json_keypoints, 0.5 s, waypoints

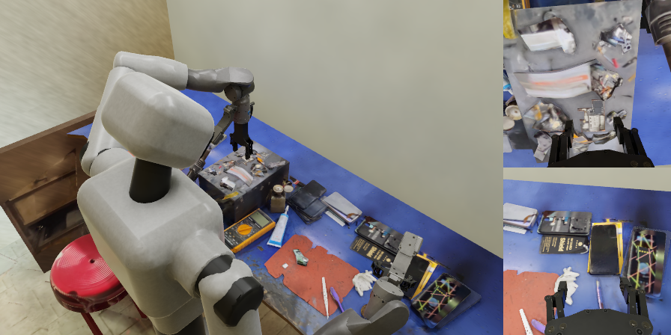R 464 -329 169, 77 22 -60, 26 -96 -1, 72. L 474 295 191, 0 0 -100, -5 100 0, 55. Camera -199 -504 1054, 50 55 -67, 74 -67 0
{"right": {"points": [370.9, -354.9, 241.3, 451.4, -284.4, 169.9, 475.6, -373.5, 169.0]}, "left": {"points": [474.7, 294.4, 311.1, 472.4, 332.3, 191.2, 476.4, 257.4, 190.9]}}

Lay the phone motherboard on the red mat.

{"left": {"points": [473.9, 293.7, 272.4, 471.3, 331.0, 152.5, 476.2, 257.2, 152.2]}}
